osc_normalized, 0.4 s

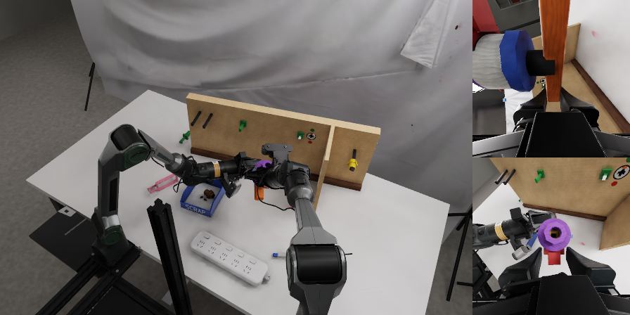R 340 -29 227, 42 50 -76, 58 -79 -20, 45. L 419 49 170, 76 -63 -15, 8 32 -94, 22. Camera -314 -331 1018, 60 38 -70, 53 -85 0

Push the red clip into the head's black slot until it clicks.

[-0.003, 0.003, 0.001, 0.000, 0.004, 0.002, 0.10, -0.002, -0.004, 0.002, 0.004, 0.004, 0.000, 1.00]
